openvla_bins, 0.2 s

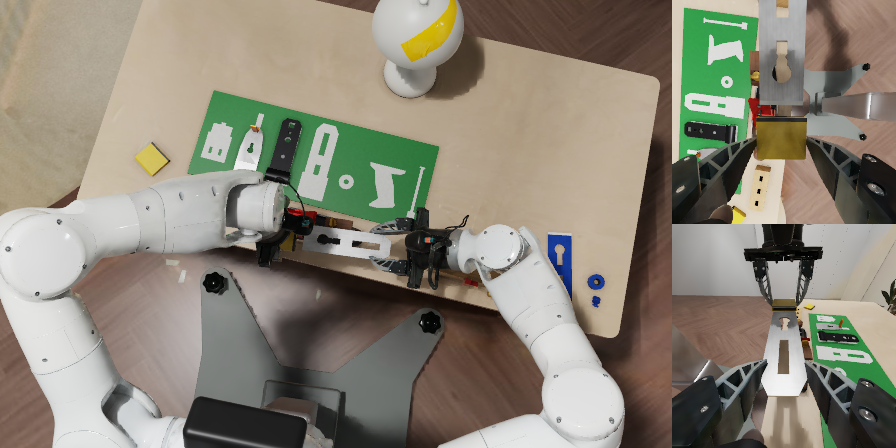R 73 43 1265, -85 -2 53, 14 -97 19, 50. L -109 18 1267, 10 20 97, -13 97 -19, 58. Camera 1413, -1 -21 -98

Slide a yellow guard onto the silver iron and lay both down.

128 128 128 128 128 128 115 129 128 128 128 128 128 139
